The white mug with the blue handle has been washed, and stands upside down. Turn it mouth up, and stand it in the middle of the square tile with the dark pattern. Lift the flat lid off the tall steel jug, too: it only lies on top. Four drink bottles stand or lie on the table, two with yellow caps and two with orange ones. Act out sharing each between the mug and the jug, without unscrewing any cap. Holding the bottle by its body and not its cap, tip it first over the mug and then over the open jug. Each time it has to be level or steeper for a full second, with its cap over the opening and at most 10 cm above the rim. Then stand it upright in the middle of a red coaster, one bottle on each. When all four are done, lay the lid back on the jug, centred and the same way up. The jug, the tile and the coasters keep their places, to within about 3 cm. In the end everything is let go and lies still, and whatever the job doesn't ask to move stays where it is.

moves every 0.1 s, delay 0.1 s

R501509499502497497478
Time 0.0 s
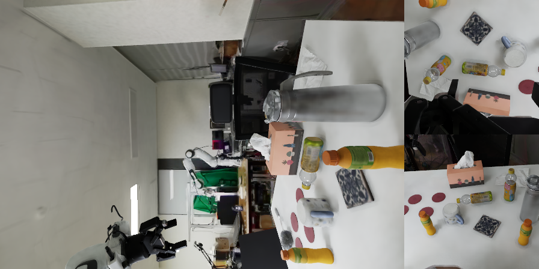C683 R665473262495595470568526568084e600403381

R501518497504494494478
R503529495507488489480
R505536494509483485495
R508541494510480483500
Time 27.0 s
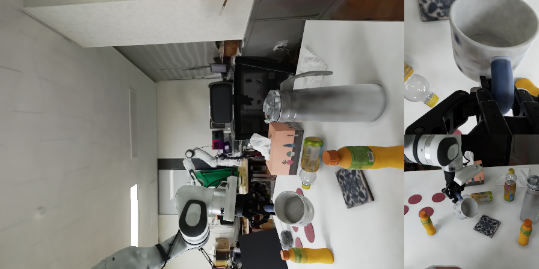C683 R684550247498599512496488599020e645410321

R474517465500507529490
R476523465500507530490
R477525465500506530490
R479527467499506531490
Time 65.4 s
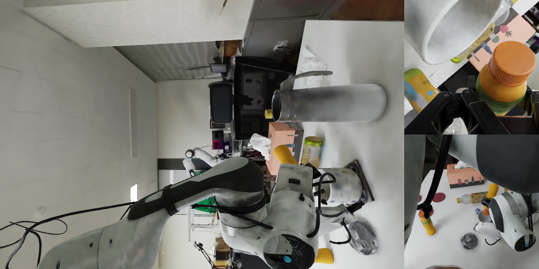C683 R658557218577539449562433541047e599424295

R505492485496501495490
R505492485496501495490
R503494487497501496490
R502497491498500498490
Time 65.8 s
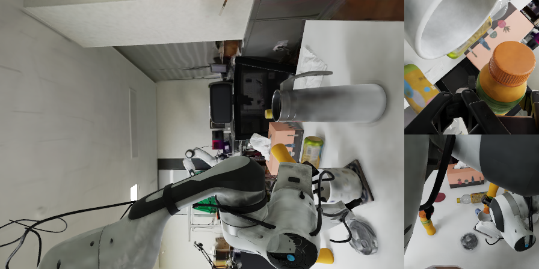C683 R658556216577536448560432543047e599424295

R502500495
R502500499
R502499501
R502499502
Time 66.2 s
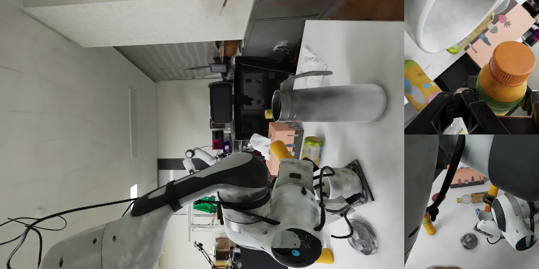C683 R658556214578534447559432543047e598426294

R501498502
R500499502
R499499502
R499499502
R499499502
R500499502
R500499502
R500499502
R500499502
R500499502
R500499502
R500499502
R500499502
R500499502
R500499502
R498495499504498502490
R497491496507497504490
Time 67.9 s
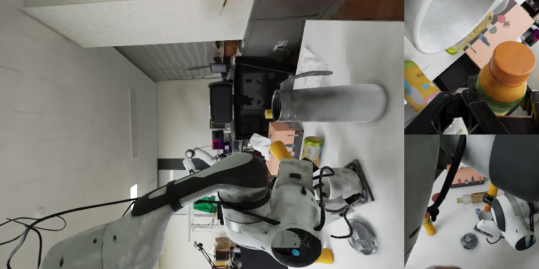C683 R659556214578534447559432544047e598425294

R496488493514495507490
R497485489518493510490
R498484486521492512490
R500485485521492514490
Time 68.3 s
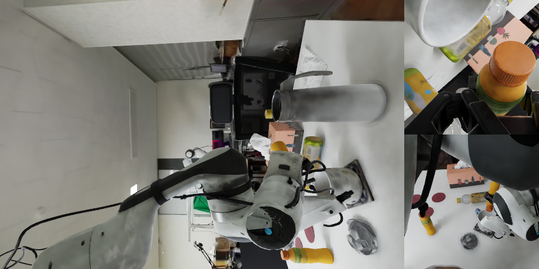C683 R657554215579546458561431540047e601422297

R500485486521492514490
R497487486520492515490
R492484485519492515490
R489481482517491515490
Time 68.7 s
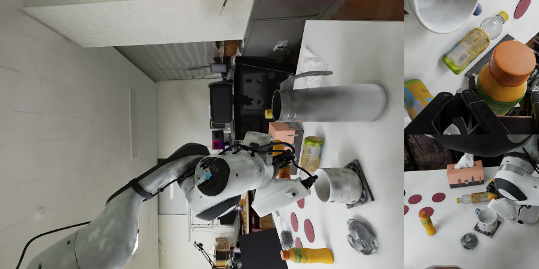C683 R656548213574564480567434533047e607417301

R484471477515489515490
R482463474513487514490
R477455466507486510490
R473452461501485507490
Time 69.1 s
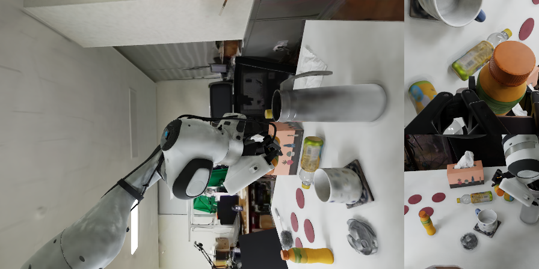C683 R652541209564577497573441533047e610415302

R472457456495484501490
R472464454491484496490
R477477455488484490490
R479490456487483486490
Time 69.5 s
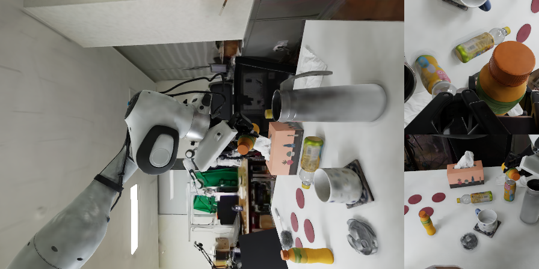C683 R642522198560580503569447550047e609416302

R484503460486484483490
R490508461486485480490
R497509464486487478490
R500507467486488476490
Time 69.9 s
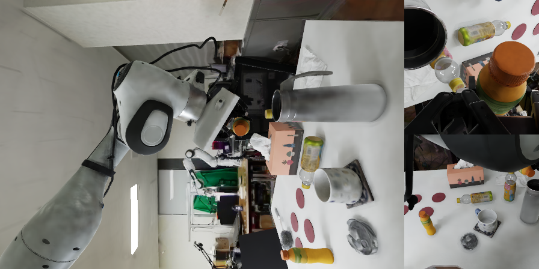C683 R635519190568573502553449568047e603422297

R501506469487489477490
R500505472488491478490
R501505476491493482490
R502506478494495485490
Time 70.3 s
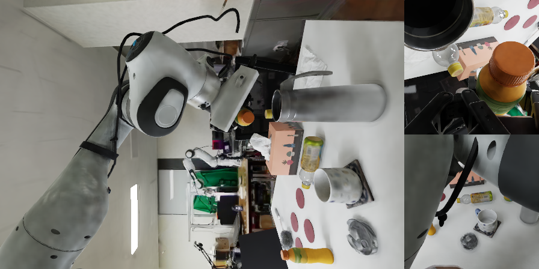C683 R633520185579561502536450579047e596430291

R503507480495497487490
R504507480496497488490
R504507482497498489490
R504506485497499489490
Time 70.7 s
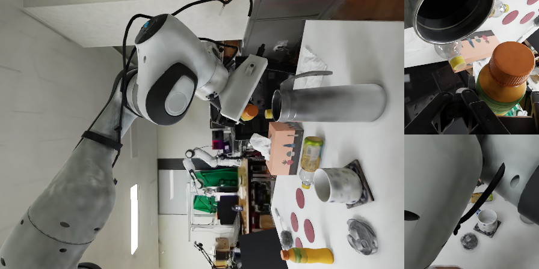C683 R632521182583555503529452583047e593435288

R504504487497500489490
R504503490498500490490
R504502491498500490490
R504503492499500491490
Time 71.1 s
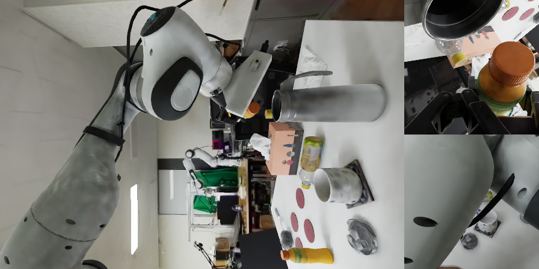C683 R632521180585552502526453584047e591438287

R505504492499500492490
R505505492499500492490
R505505491499500493490
R503506492500500494490
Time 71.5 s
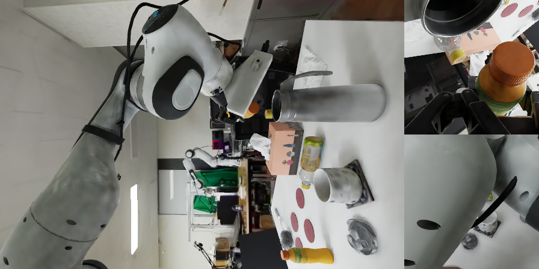C683 R632520180587549502525453585047e591439286

R502506494500500496490
R501505496
R501502498
hold
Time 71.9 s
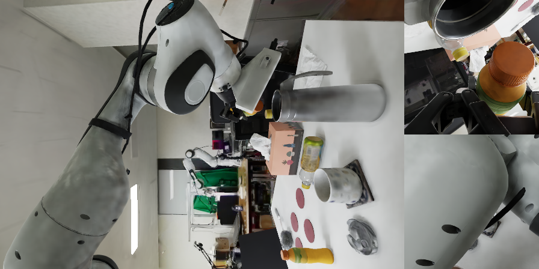C683 R633522178589545502522452585047e590443285

R500497501
R500497502
R500498503
R500499503
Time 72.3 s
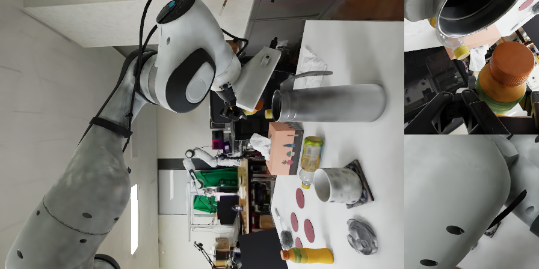C683 R633522177589545502522452585047e590444284

R500499503
R500499503
R500499503
R500499503
R500500503
R500500504
R500501503
R499501502
R499501501
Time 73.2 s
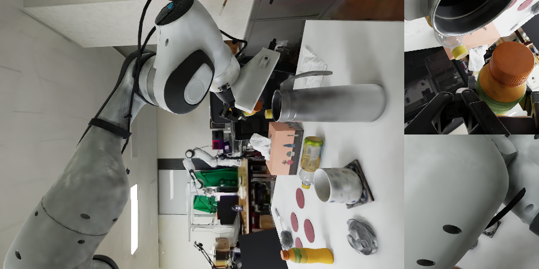C683 R634521178589545502522452585047e590443285

R498501500
R498502499
R498502499
R499501499
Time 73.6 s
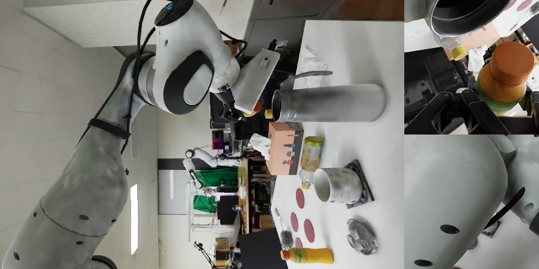C683 R633521179589545502522452585047e590442285

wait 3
R507503502503501504490
R513504505506501507490
R521507509511501513490
R526510512515500519490
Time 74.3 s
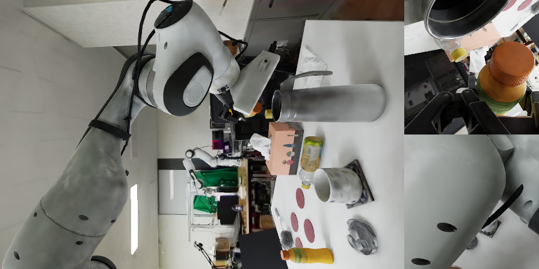C683 R634522179588547503524449583047e591441285

R528512514517500522490
R527512515518501522490
R526513517519501521490
R525514518520501520490
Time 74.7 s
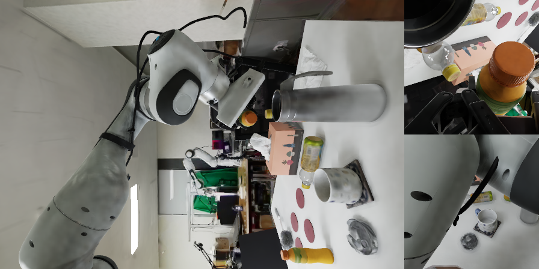C683 R644524183578561512535440572047e599438285

R526515519521502519490
R527515520522502518490
R530515522523502517490
R532514522523502517490
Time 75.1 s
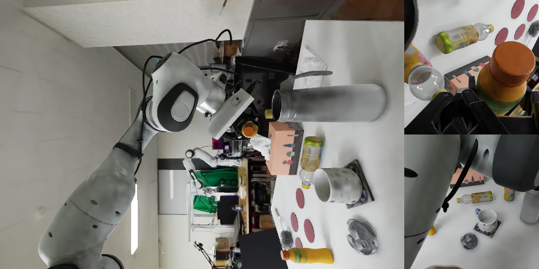C683 R653528189568570524549433556047e607436284

R534515522522503515490
R535517521522503514490
R526516514516502511490
R526518514516502510490
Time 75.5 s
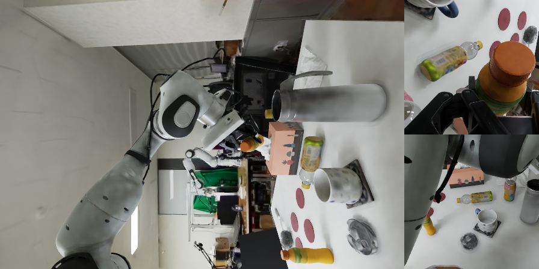C683 R664530197559572537561430538047e614437283

R527519514516503510490
R526517514515503509490
R530518515514503509490
R533518517515503509490
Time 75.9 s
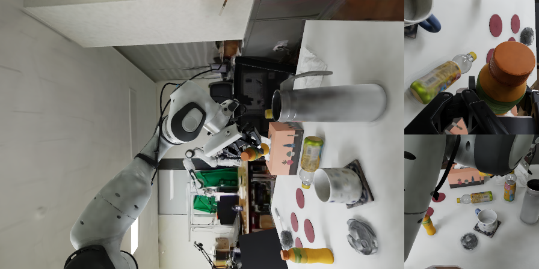C683 R673533203556570544568431524047e619439282

R533517518514503509490
R536517519514504508490
R538517519514505508490
R539517520514506507490
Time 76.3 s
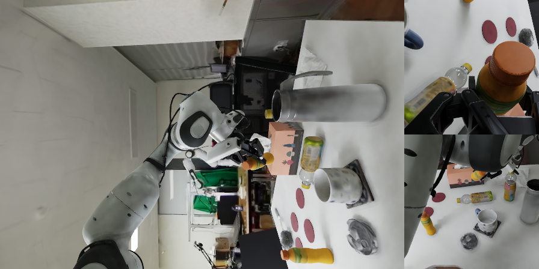C683 R683536209553568551575435510047e624441281

R542516521514506506490
R544516522513507506490
R545516522513507506490
R533513515509506504490
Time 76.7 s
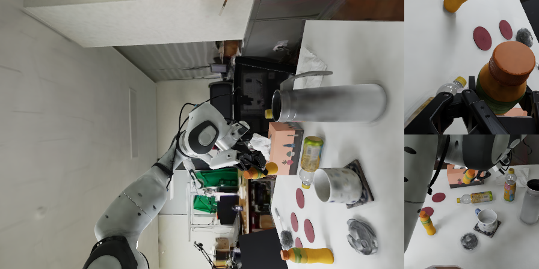C683 R695540216551565556580441497047e629443281

R534514514508506503490
R536515515508507503490
R542516518509508504490
R534514514507506503490
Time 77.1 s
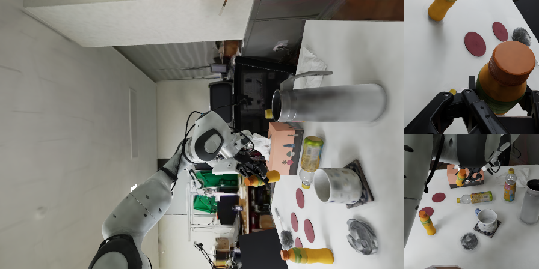C683 R704542222551563559583446487047e633443282

R537515516507506504490
R539515516507507505490
R544516519508508505490
R535514515507506503490
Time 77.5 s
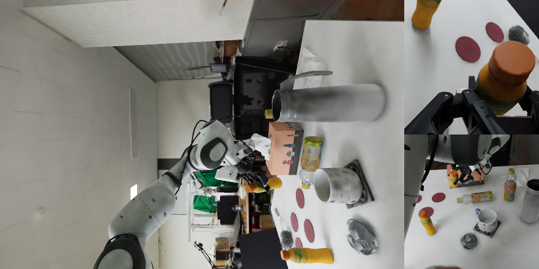C683 R713545227551562560585452478047e637444283

R537515516507506504490
R538516516507507504490
R543517518508508505490
R536514514506506504490
